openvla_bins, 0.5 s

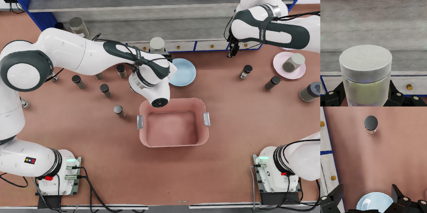R 330 -276 964, 1 35 94, -12 93 -34, 86. L -15 -284 1023, -4 -78 63, 100 -3 3, 70. Camera 1045, -1 -35 -94

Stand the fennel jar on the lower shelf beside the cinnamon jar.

173 126 137 127 118 101 247 70 117 132 129 127 122 87
